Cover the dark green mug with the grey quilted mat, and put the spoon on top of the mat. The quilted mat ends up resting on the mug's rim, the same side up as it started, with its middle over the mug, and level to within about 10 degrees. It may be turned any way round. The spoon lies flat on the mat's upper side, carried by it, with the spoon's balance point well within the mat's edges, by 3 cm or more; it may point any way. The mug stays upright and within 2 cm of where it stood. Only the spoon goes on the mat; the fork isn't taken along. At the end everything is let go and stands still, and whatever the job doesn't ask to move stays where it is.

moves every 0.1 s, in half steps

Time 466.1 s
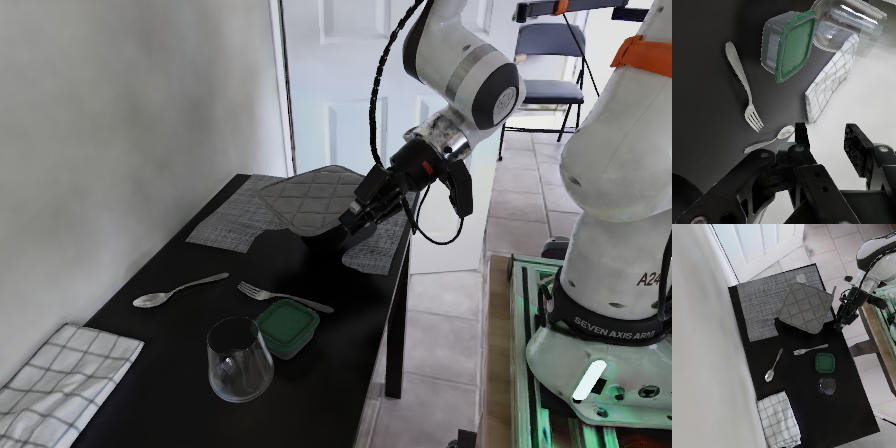C534 R498603402422551462474420446029e574469367

R438486457533450485500
R428484478535452484500
R419484493534454482500
R413480517532458484500
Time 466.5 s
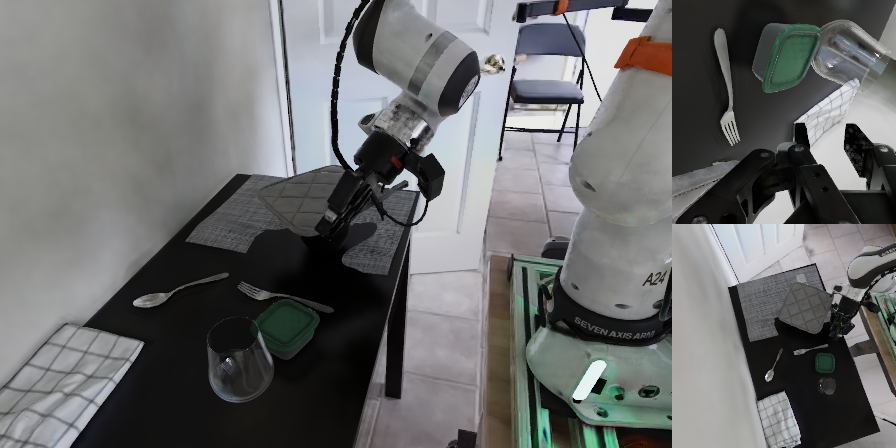C534 R488602396437563454486433427029e572469364

R407480533529462483500
R418488539523470485500
R418494547522474486500
R418498554522474486500
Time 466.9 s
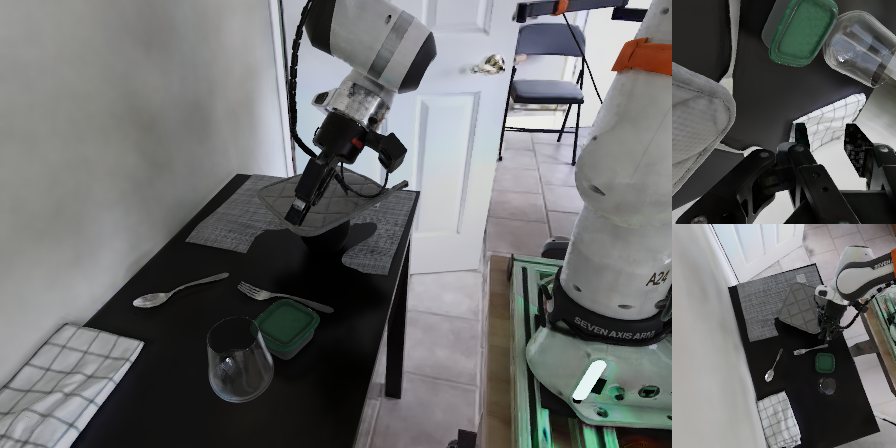C534 R476599400447571454495443418029e568470366

R411498558523474485500
R428500547517480486500
R424498548518482488500
R420498550518480488500
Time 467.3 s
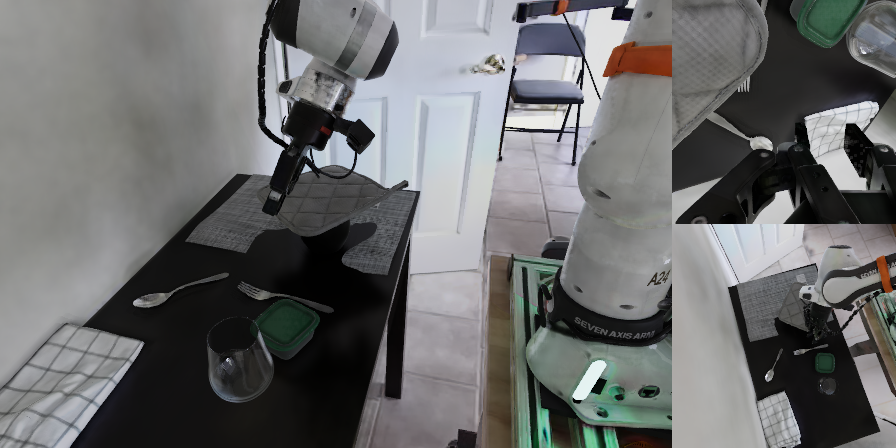C534 R467598407455577456502451413029e561471370

R413494557522478486500
R425494547517482489500
R421494547517482489500
R418494549518480488500
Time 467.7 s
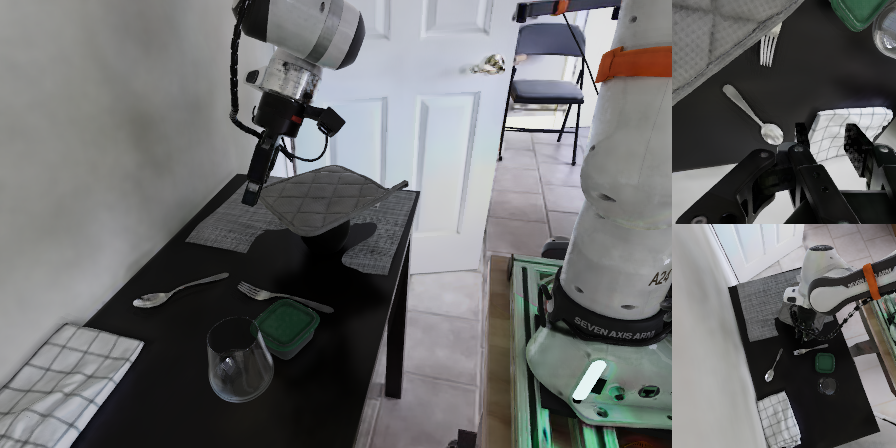C534 R459597412461582458508458410029e555474374

R410492557523478487500
R426492544517482489500
R422490545517482489500
R421490547517480489500
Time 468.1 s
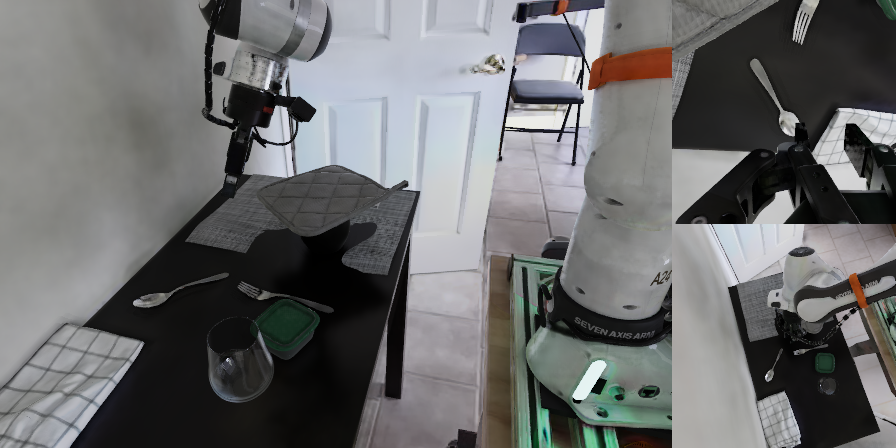C534 R448596420468588464516467407029e548477378

R414486554520478487500
R428488543514484488500
R422492542516482487500
R419496544519478485500
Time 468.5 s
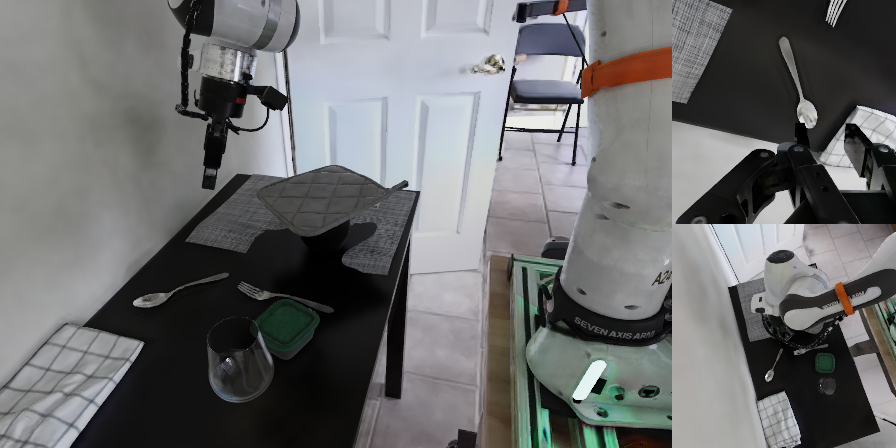C534 R439594425475591469525475406029e541482381

R423496543520480487500
R420510531523478485500
R422524520527476482500
R435544495528474481500
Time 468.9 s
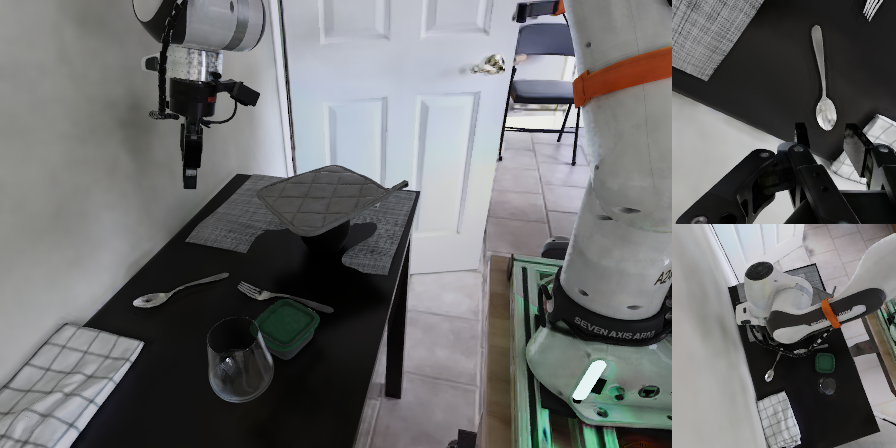C534 R430596428481595475534482408029e534487384

R446558476528476481500
R463548477523482485500
R475550473524486489500
R483550471523488492500
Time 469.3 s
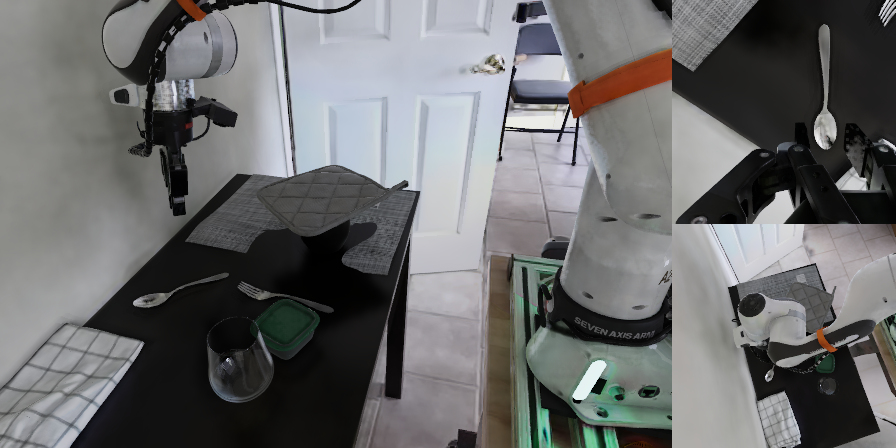C534 R424606422492598483545489411029e527492381

R490552466523490492500
R493542471519492492500
R496536472519494492500
R496530479518496495500
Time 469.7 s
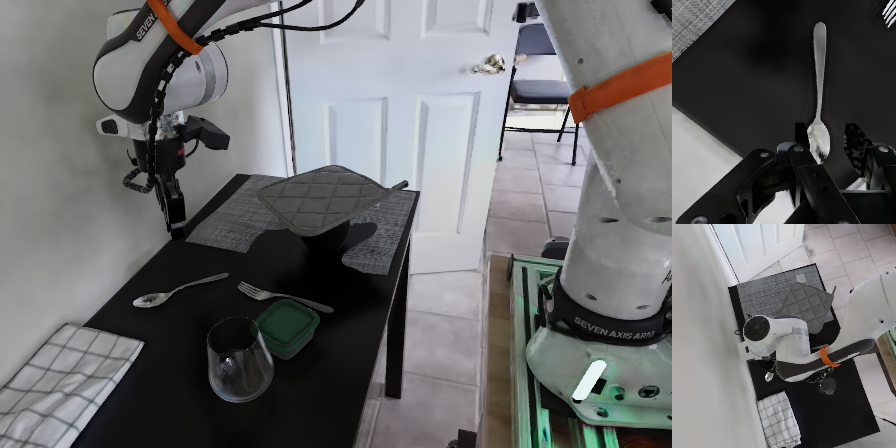C534 R424614415497599489549492413029e523494379

R496526483517496496500
R496522486515496497500
R496516491515498497500
R496512493513498498500
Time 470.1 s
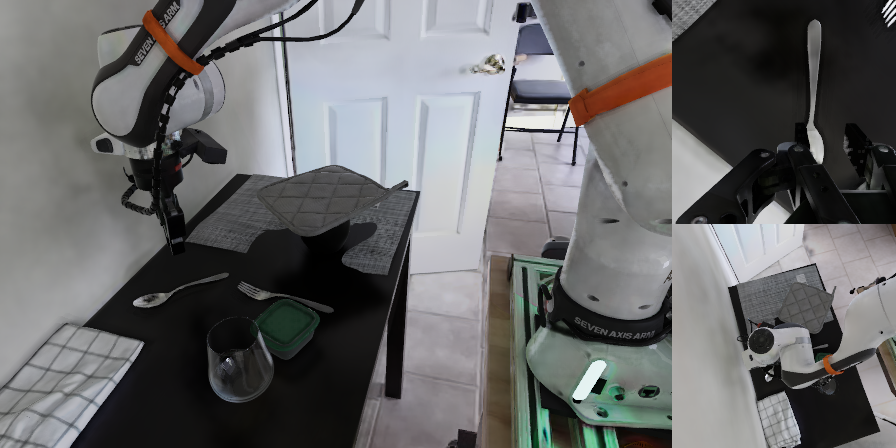C534 R424618411499600493552495415029e522495377

R495510496513498498500
R495508496512498500500
R493508497512500500500
R493508497512500500500
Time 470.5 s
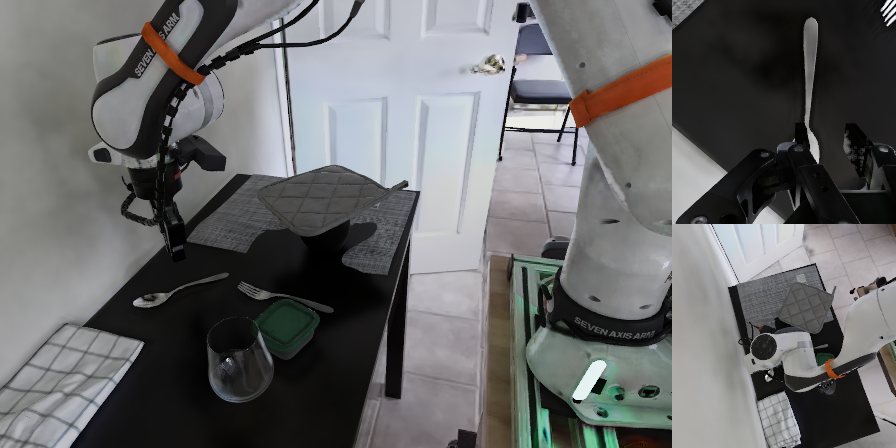C534 R424620409500600495553496415029e521495376

R493504500512500500500
R492500503510500501500
R492496506510502501500
R494494509510502501500
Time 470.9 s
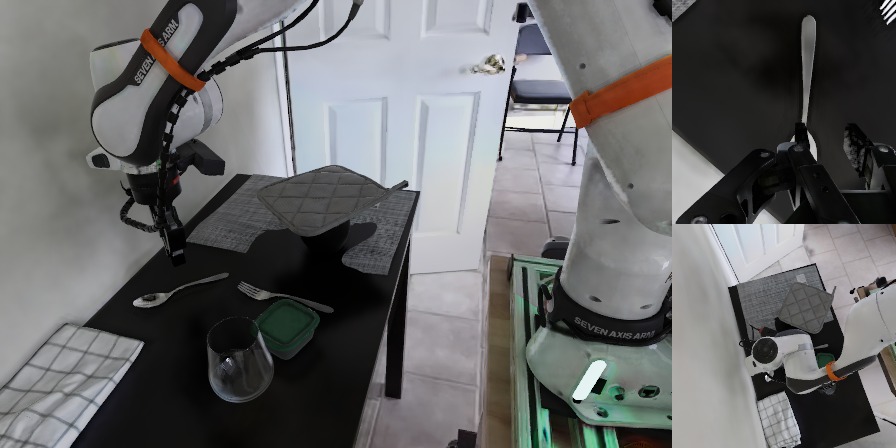C534 R424621409500600496554496416029e521495375

R494494509508502502500
R493494507508502502500
R493494504506502501500
R497496502
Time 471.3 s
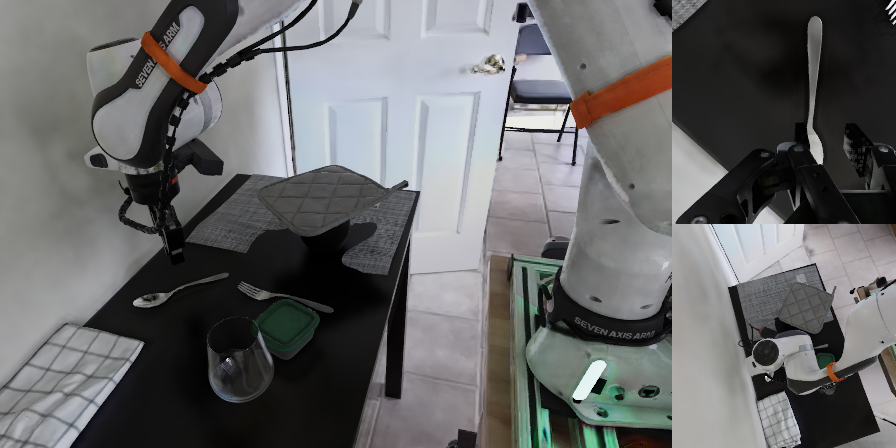C534 R423621409500600499553499415029e520495375

R498496501
R501496502
hold
hold
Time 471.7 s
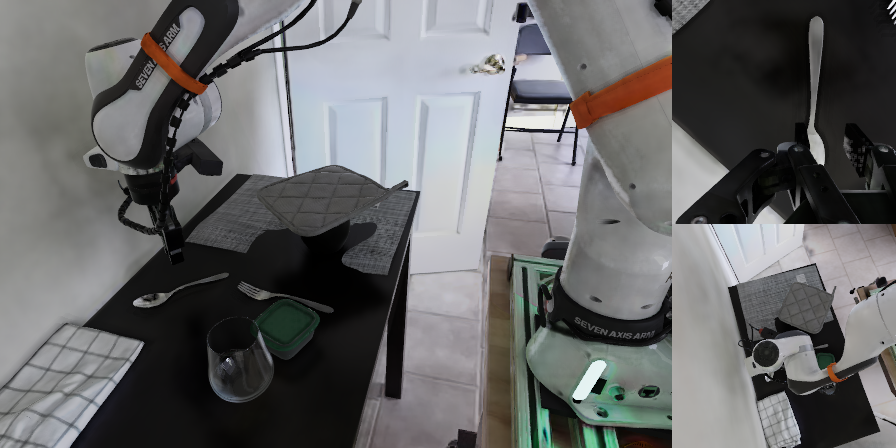C534 R423621410500600500553500415029e520495375

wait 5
R502528499
R502554499
R502570499
R498580501500498500500
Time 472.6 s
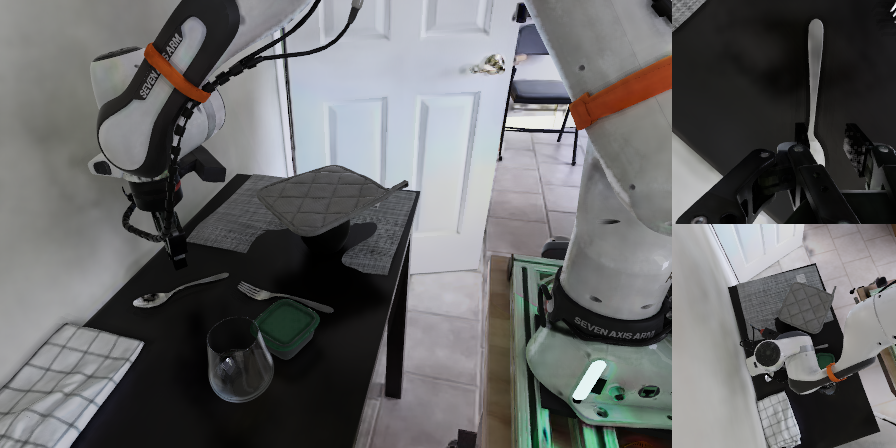C534 R424624410500600500553500415029e520496375

R496578501
R494568502
R494556502
R492544503
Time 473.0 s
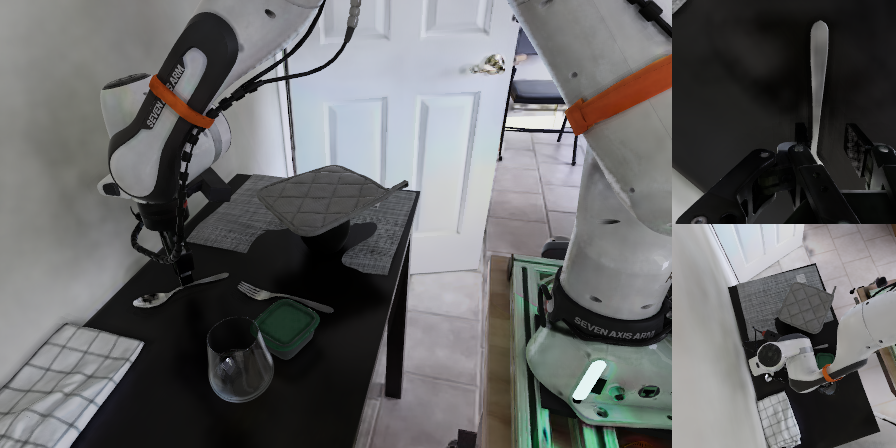C534 R425633409500600500553500415029e517500376

R489536502
R489534502
R489534502
R489534502
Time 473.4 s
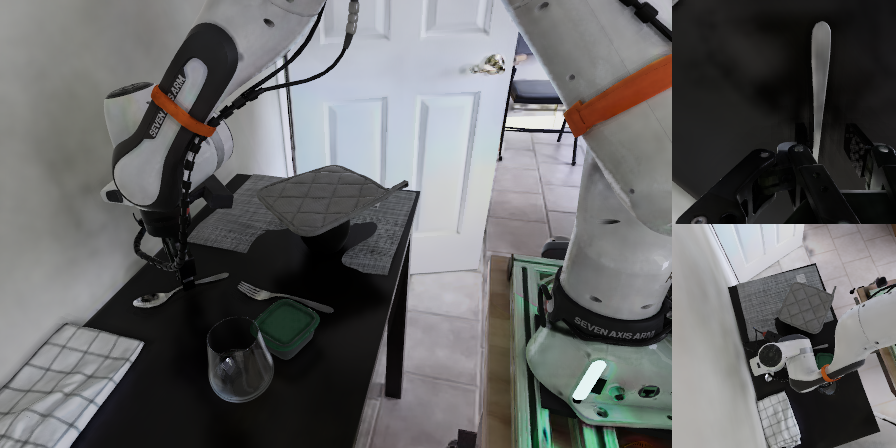C534 R425636409500600500553500415029e516502376

R488536503
R488532503
R488526503
R486520504
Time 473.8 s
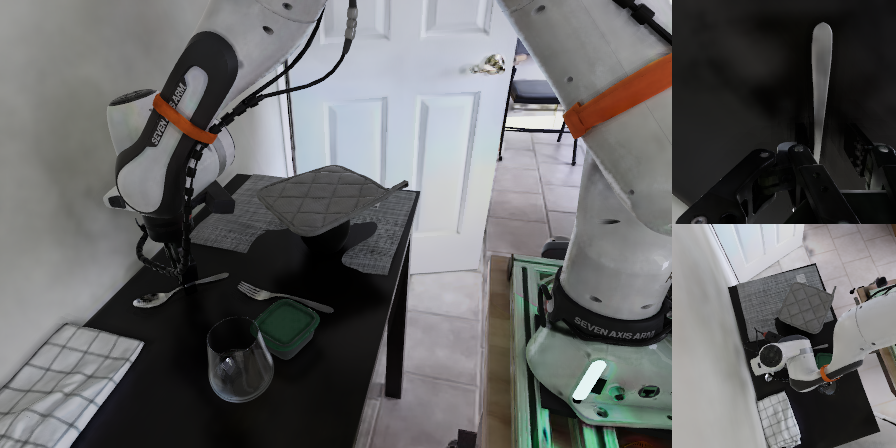C534 R425638409500600500553500415029e515503376

R485518503
R485516503
R487516502
R488516503
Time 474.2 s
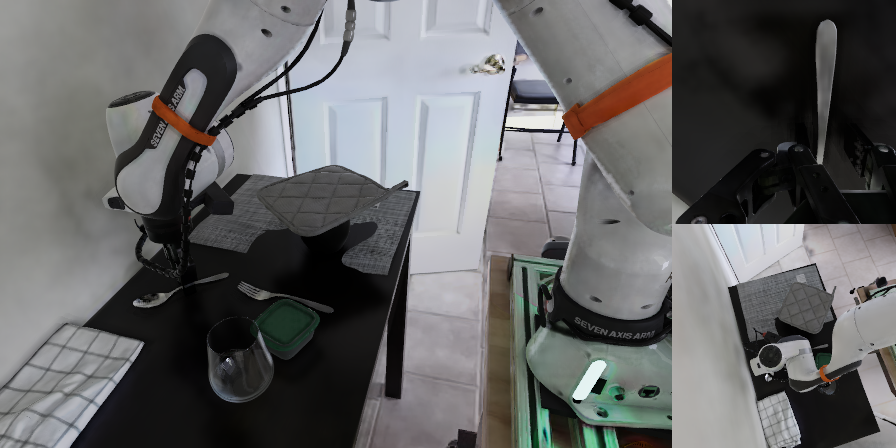C534 R425639410500600500553500415029e514503377

R491512501
R494508502
hold
hold
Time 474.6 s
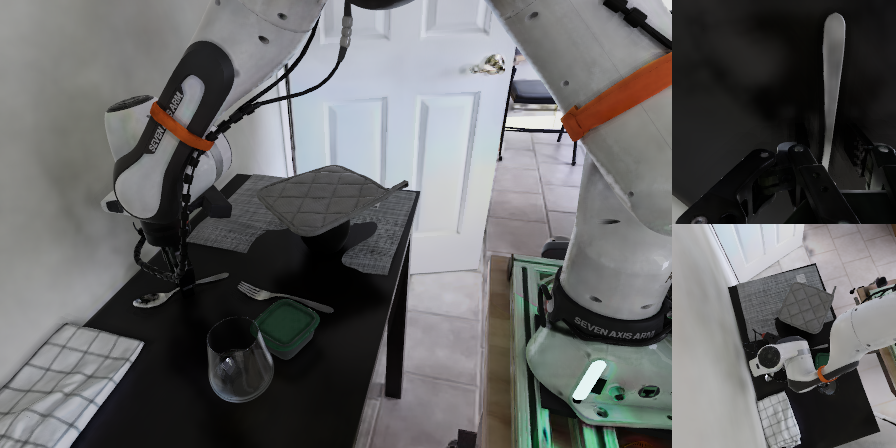C534 R424640410500600500553500415029e513505377

hold
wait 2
R500498500500500500470
R500498500500500500470
R500498500500500500472
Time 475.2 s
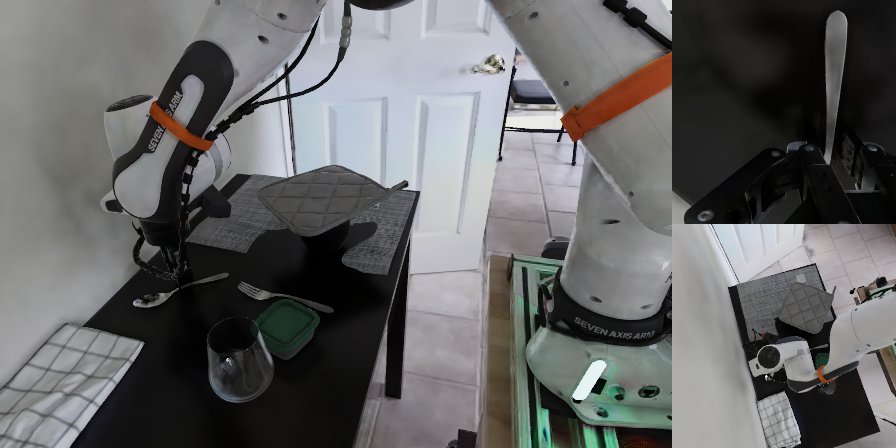C534 R423640410500600500553501415013e513505377

R504498499500500500482
R504498499500500500491
R504496499500500500493
R507462500500500500493
R510426501500500500493
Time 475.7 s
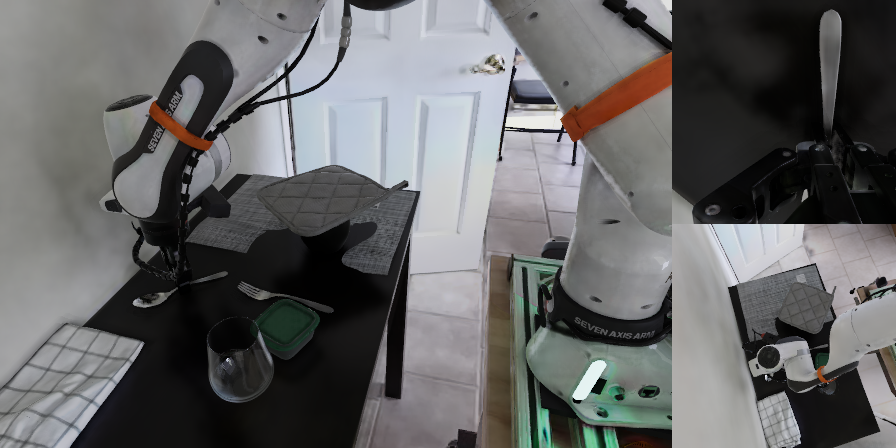C534 R423640410499600501553501415006e514504377

R518386505
R533354507
R555338511
R575336513
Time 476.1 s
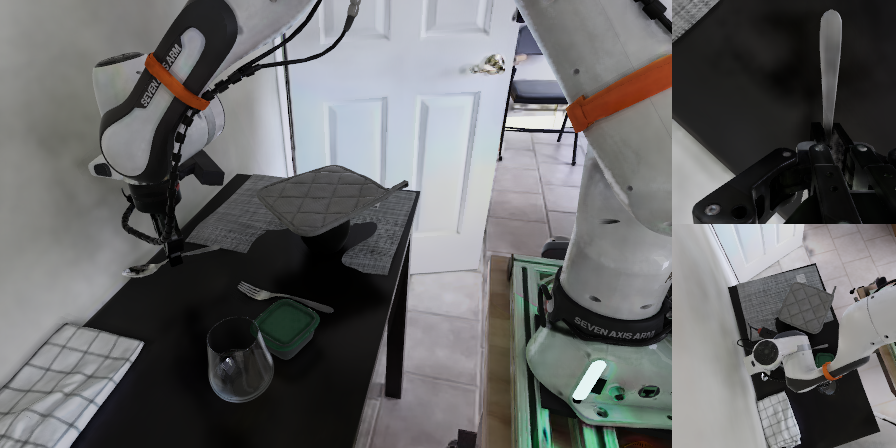C534 R422623413498600501553503415006e520497376

R596346518497500495493
R609354519497498495493
R593398510497498495493
R573436498
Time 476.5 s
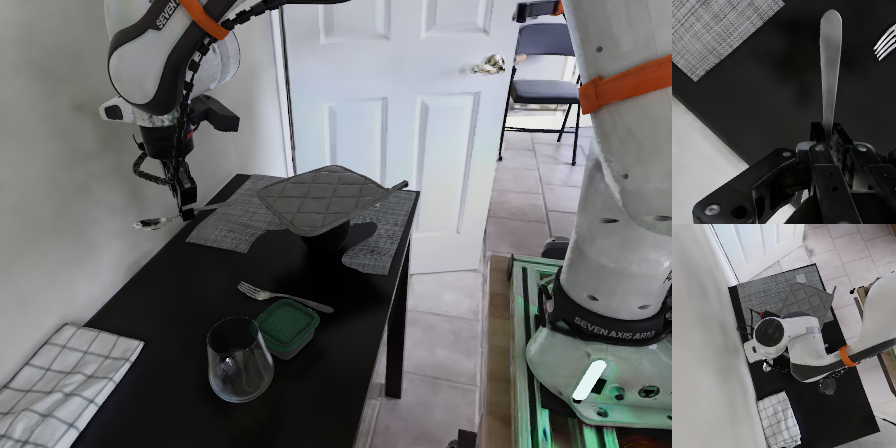C534 R430605418498600501552502415006e530487375

R551470486
R536490481
R529494483
R526492485
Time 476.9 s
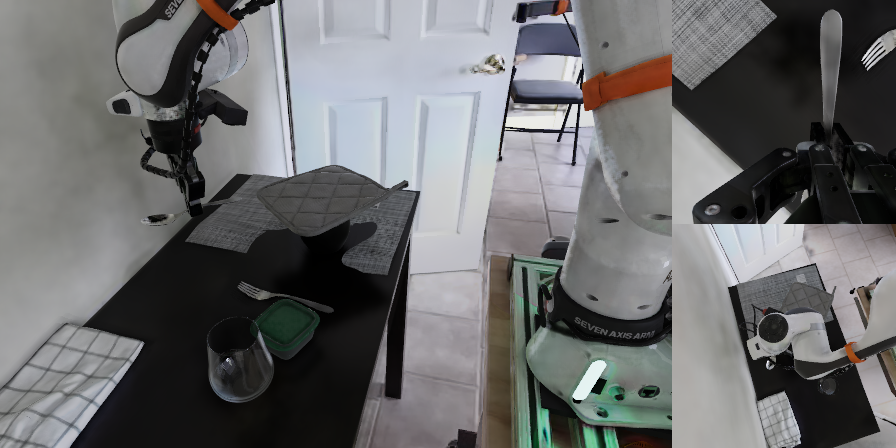C534 R434603418499600500552501415006e533484374

R520488487
R515486490
R508488494
R503494498
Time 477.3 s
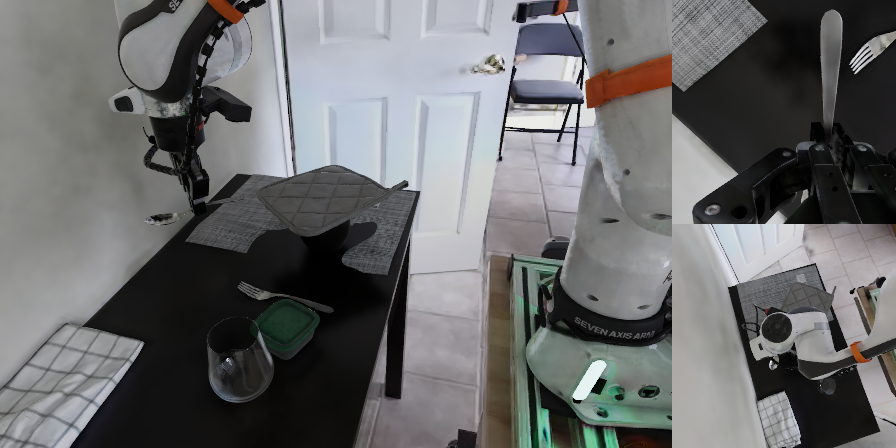C534 R436602416500600500553500415006e535483373

hold
R499504503
R498504504
R497504502
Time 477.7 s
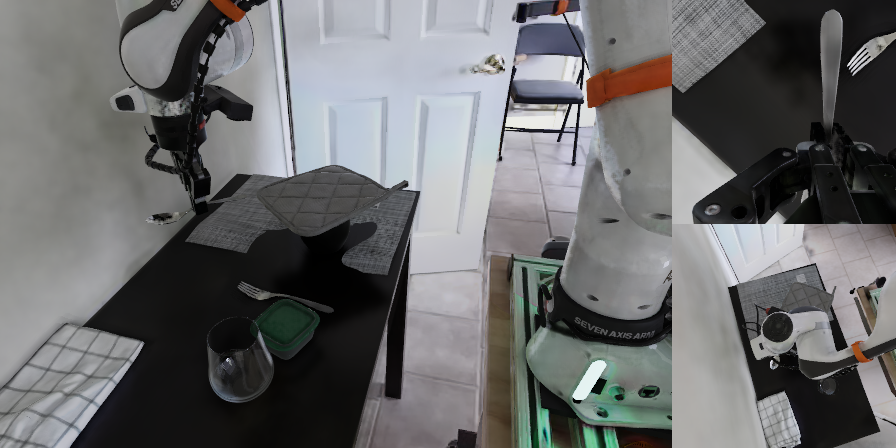C534 R437601416500600500553500415006e535483373

R495504503
R494504502
R494504502
R494504502
R494504502
R494502502
R522504515500510500493
R548502529502522499493
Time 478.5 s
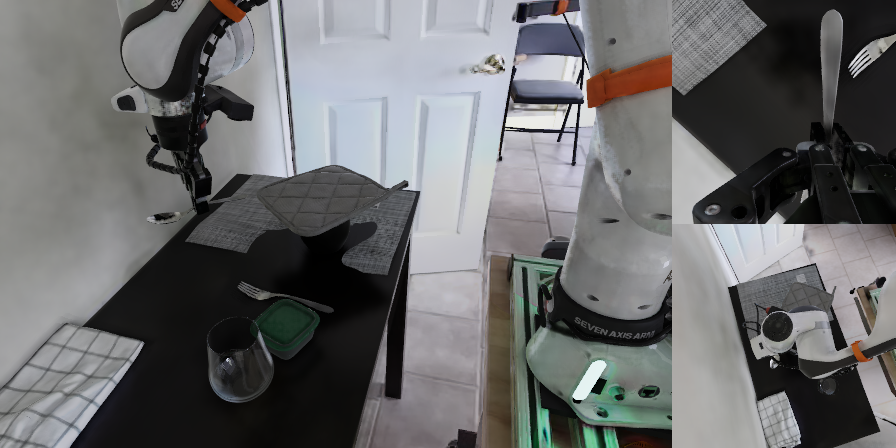C534 R437602416500600500553500415006e535483373

R573502538501530497493
R565498526500528500493
R573492524500530500493
R578488523501534502493
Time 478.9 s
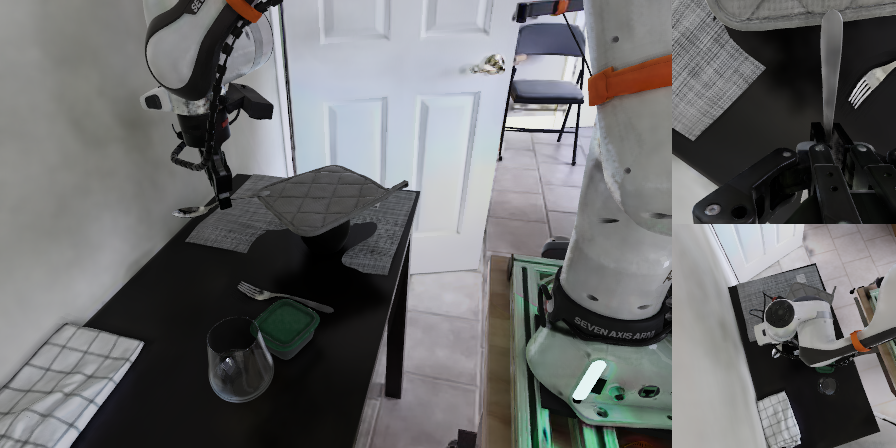C534 R447603423504600500542499409006e538481374

R587488527501538502493
R570488519502530503493
R574488521502532503493
R578488523502534503493
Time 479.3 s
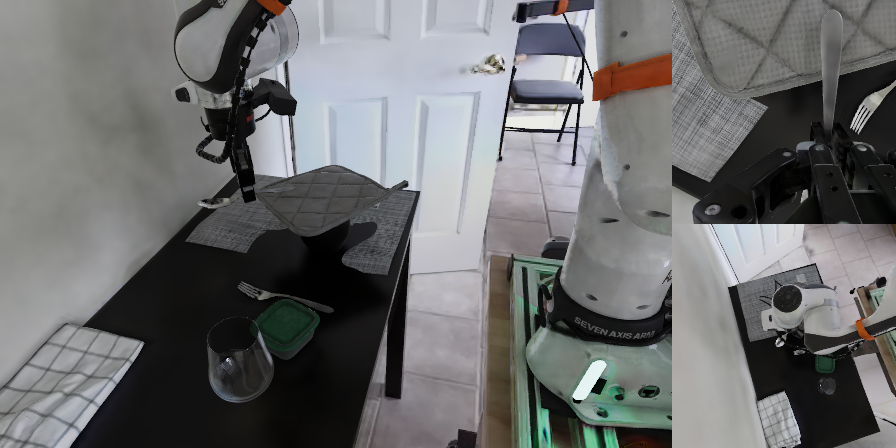C534 R457603428505600500529499404006e542479374

R588490528501538502493
R571490520502530503493
R573490524502530503493
R578490523504532502493
